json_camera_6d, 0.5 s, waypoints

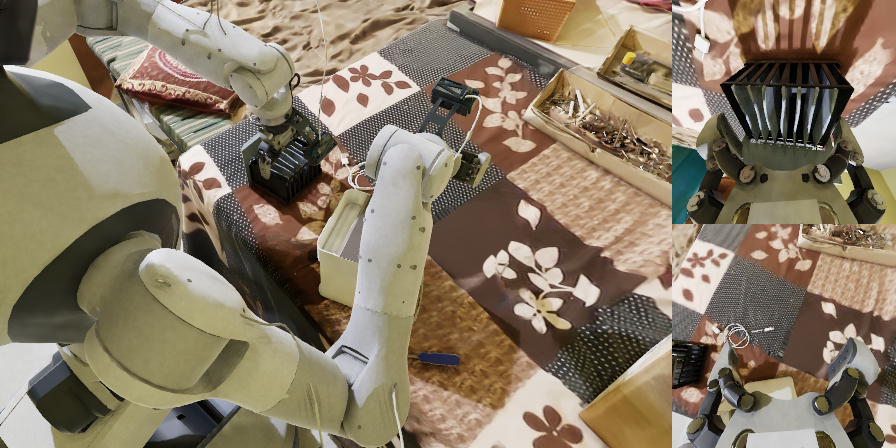R 203 -124 870, 43 -19 88, 84 43 -32, 126. L -110 -143 1076, 9 51 86, -60 71 -36, 126. Camera 839, 0 -60 -80
{"right": {"position": [0.203, -0.124, 0.870], "rotation": [0.321, -0.882, -0.346, 0.843, 0.432, -0.321], "gripper": 0.126}, "left": {"position": [-0.110, -0.143, 1.076], "rotation": [0.795, 0.483, -0.366, -0.601, 0.712, -0.363], "gripper": 0.126}}

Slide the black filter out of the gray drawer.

{"right": {"position": [0.203, -0.124, 0.870], "rotation": [0.321, -0.882, -0.346, 0.843, 0.432, -0.321], "gripper": 0.126}, "left": {"position": [-0.109, -0.143, 1.078], "rotation": [0.796, 0.484, -0.363, -0.599, 0.716, -0.358], "gripper": 0.109}}
